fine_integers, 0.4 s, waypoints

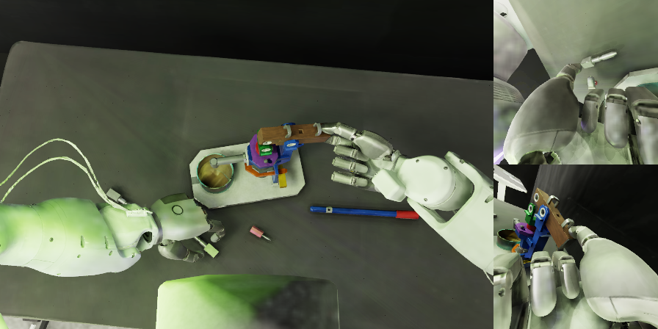R 488 -132 199, 35 91 22, 4 -25 97, 25, tips -50 -74 198, -48 -108 198, -29 -73 101, -9 -77 96, 10 -85 87. L 308 81 43, -22 -26 -94, 77 -63 -1, 27, tips -45 78 195, -44 113 194, -23 80 98, -2 81 92, 15 86 84. Camera 175 2 1053, 28 0 -96, 0 -100 0
48809,-13160,19865,4546,18038,22987,2541,-5000,-7378,19808,-4810,-10802,19766,-2914,-7350,10062,-897,-7672,9603,1048,-8467,8714,30783,8069,4345,26781,12720,-4722,2743,-4486,7787,19538,-4419,11284,19426,-2323,8021,9797,-224,8107,9249,1494,8579,8397

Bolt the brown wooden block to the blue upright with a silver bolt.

48811,-13156,19874,4565,18045,22989,0,-5002,-7368,19812,-4800,-10779,19758,-2905,-7334,10078,-901,-7678,9595,1048,-8468,8713,30517,6159,4920,29156,13232,2100,3009,-4446,7869,19508,-4401,11231,19408,-2316,8008,9812,-224,8108,9248,1494,8580,8396
